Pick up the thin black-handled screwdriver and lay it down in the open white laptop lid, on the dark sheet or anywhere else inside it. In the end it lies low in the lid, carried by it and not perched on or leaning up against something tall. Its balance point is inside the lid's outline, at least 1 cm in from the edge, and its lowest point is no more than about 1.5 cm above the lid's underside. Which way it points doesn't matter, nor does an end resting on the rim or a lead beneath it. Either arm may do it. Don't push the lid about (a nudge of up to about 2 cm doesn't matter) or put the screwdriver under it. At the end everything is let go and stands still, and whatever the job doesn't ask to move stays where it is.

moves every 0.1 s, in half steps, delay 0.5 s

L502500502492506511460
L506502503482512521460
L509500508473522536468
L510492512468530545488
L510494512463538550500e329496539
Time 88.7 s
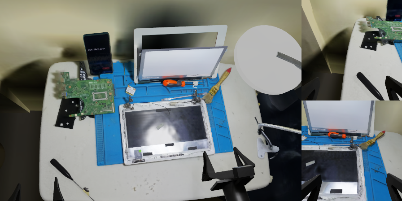C574 R572674261486536592599499516089e590663103 L447680238485540590599500517089e480663084

L510494512458544556500e301484557
L510498512453552559500e283472578
L508498512448560564500e363494588
L504498513444568567500e375494602
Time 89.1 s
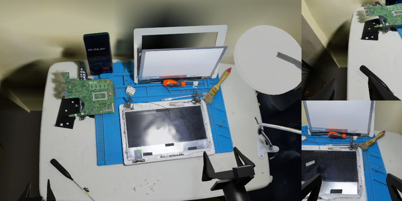C574 R572674261486536592599499516089e590663103 L448681238485552584598522504042e468663085

L500496514444568567500e355482619
L504500513442572565500e324458636
L496500513442576565500e307438649
L485500514442580563500e316428657
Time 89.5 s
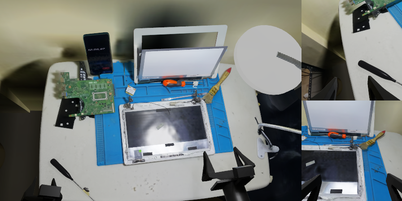C574 R572674261486536592599499516089e590663103 L451682239490565576588541476042e447662092

L483500513443586561500e341426657
L482504511441592557500e365426655
L482506511440596554500e383426656
L480510511440602551500e398424655
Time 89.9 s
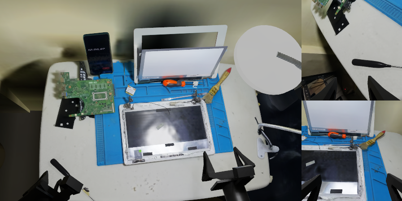C574 R572674261486536592599499516089e590663103 L456682241496578562562551440042e431660106

L478510512441606547500e412424655
L478514512440612542500e425426651
L477518514441618536500e437428649
L478524512442620530500e449430641
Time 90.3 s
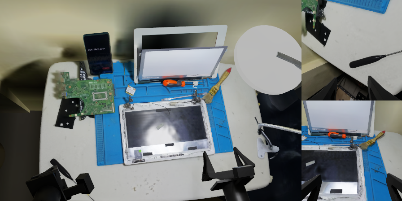C574 R572674261486536592599499516089e590663103 L459683244500589546527545415042e415654122

L476530512443620525500e458434635
L473538514454598518500e465442610
L471544513465576514500e473450587
L473538514478550510500e475458561
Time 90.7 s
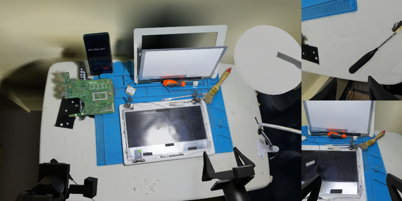C574 R572674261486536592599499516089e590663103 L461685245502596528486528405042e407648137

L478528510489526506500e481468539
L486508510498506502500
L497496506
L504502499
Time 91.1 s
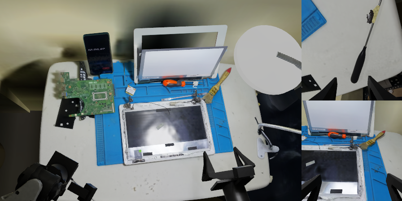C574 R572674261486536592599499516089e590663103 L461691245502600506445506417042e402642149

L505504497
L505502497
L507502497
L504504499
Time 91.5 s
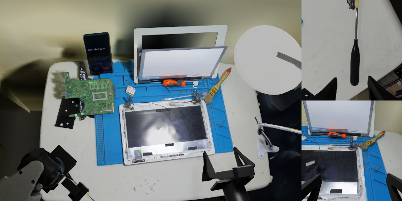C574 R572674261486536592599499516089e590663103 L458694247499600501436500423042e400638155

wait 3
L494514499
L489528496500504500500
L490532496
L493532495e493492503
L497526495e493490505
L492516499
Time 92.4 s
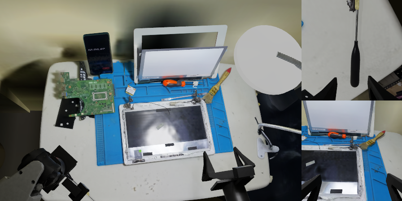C574 R572674261486536592599499516089e590663103 L458695247500600501436501423042e400638155

L490502512
L495502507
L495504503500500502491
L497504504500500500491e493490507
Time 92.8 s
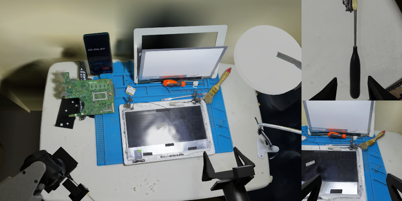C574 R572674261486536592599499516089e590663103 L458703244500600499433499425042e399637154

L497502504502500500495e493490507
L495496505
L493496505
L495496505
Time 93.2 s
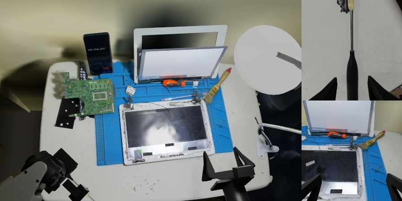C574 R572674261486536592599499516089e590663103 L457703245500600499434500425037e399637155

L495496505
L497498504
hold
hold
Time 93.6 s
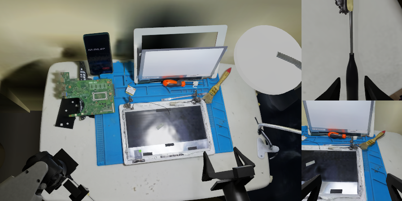C574 R572674261486536592599499516089e590663103 L458704245500600499434500425032e398636155

hold
L500500500500500500467
L498500500500500500467
L498500500500500500483
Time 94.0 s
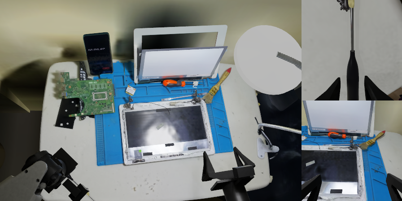C574 R572674261486536592599499516089e590663103 L457704246500600500434500425032e398636155

L500500500500500500486
L500500500500500500486
L500500500500500500486
L504470503
L508442503
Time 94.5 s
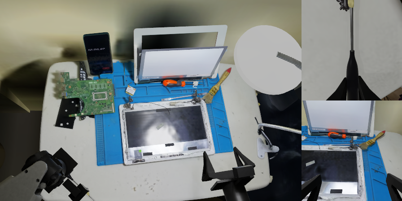C574 R572674261486536592599499516089e590663103 L457704246500600500434500425015e398636155

L518434513
L527446521
L528470515e502486535
L527484509e499484530
L511490506
L501494506
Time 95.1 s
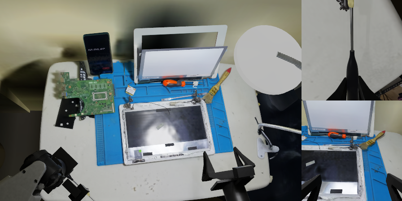C574 R572674261486536592599499516089e590663103 L458695247500600501434500425015e398634157

hold
hold
hold
hold
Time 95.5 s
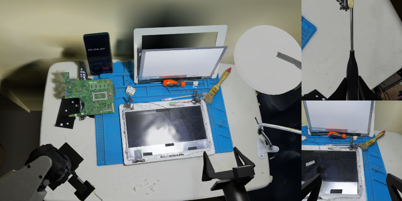C574 R572674261486536592599499516089e590663103 L462691249500600500434500425015e398632161

L526500513500496500490
L550500525500490500490
L591498548500486498490
L617498561498484498490e577524593
L634496570500482498490e589516605
L633488578502482498490
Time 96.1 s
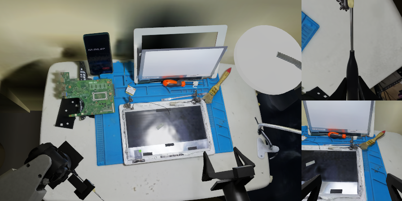C574 R572674261486536592599499516089e590663103 L463691250499600501436500423015e400633164

L630486580502482498490
L635492574500480500490e609500598
L640502571500480500490e613492599
L643500576500480500490e620488594
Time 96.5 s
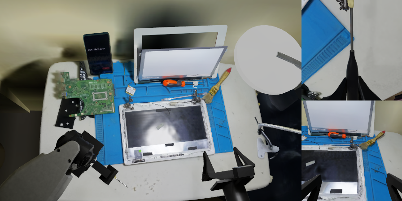C574 R572674261486536592599499516089e590663103 L481693259499600499445499416015e411637176

L622504568502482498490e609490574
L602514556502486498490e594490557
L567522532500492500490
L538526515
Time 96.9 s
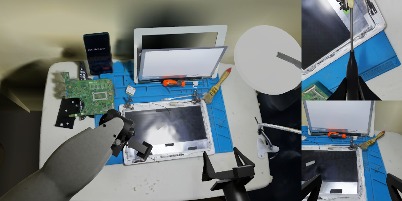C574 R572674261486536592599499516089e590663103 L502693271499600499457499410015e429639192

L513526506
L504526501
L505518497e497492506
L507516495e495490507
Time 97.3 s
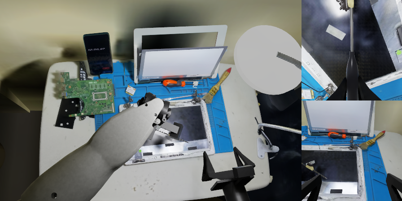C574 R572674261486536592599499516089e590663103 L521695282500600501466501406015e444637203

L501510496
L499498508
L499498506500498498528
L500500502500498498528
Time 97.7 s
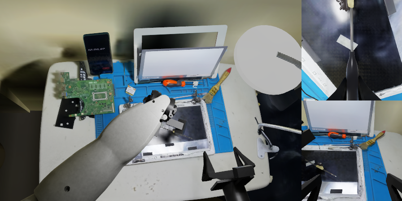C574 R572674261486536592599499516089e590663103 L522700284500600501467500406015e448637204

L500502502500500500522e495490507
Le495490507
L495498503
L497498504
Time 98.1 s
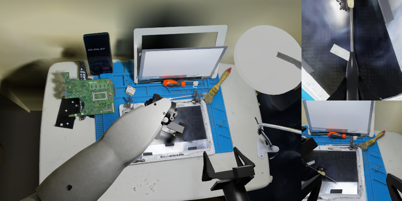C574 R572674261486536592599499516089e590663103 L523701283500600500466500406019e448637205

hold
hold
hold
L500476498
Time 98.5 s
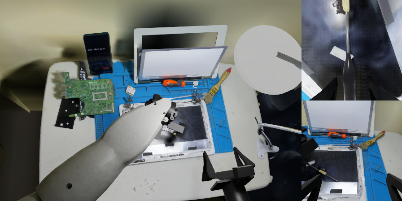C574 R572674261486536592599499516089e590663103 L523701283500600500467500406040e448636206

L500450500
L500420502
L501402506
L501418506e472450530
L501442506e475452526
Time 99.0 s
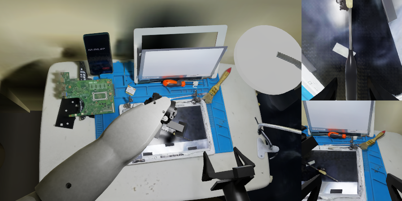C574 R572674261486536592599499516089e590663103 L523701283500600500467500406040e447635206

L495466505
L497480504
L500494498
Le493488505
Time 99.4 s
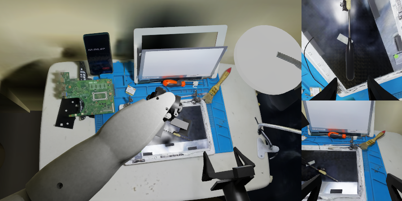C574 R572674261486536592599499516089e590663103 L523684283501600499467499406040e444630209

L503502494e495490505
hold
L499494506
L501496504
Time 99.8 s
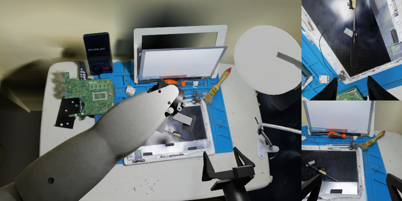C574 R572674261486536592599499516089e590663103 L522679284500600501467501406040e441624212

hold
hold
hold
hold
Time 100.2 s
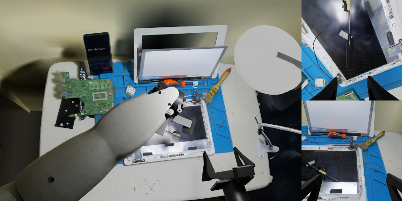C574 R572674261486536592599499516089e590663103 L523680283500600499467499406041e441624213

hold
hold
hold
hold
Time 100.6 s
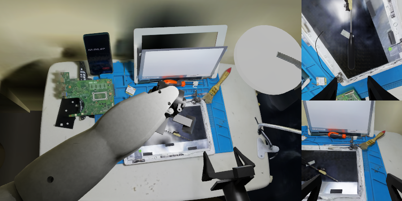C574 R572674261486536592599499516089e590663103 L523680283500600499467499406041e441623213

hold
hold
hold
hold
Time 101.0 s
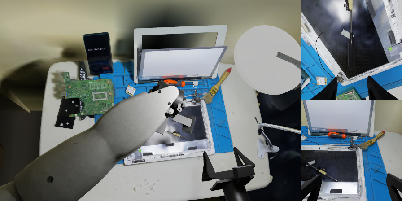C574 R572674261486536592599499516089e590663103 L523680283500600500467499406041e441623213

hold
hold
hold
hold
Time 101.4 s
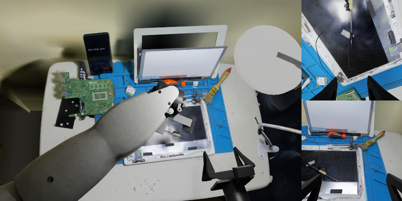C574 R572674261486536592599499516089e590663103 L523680283500600500467499406041e441623213

done
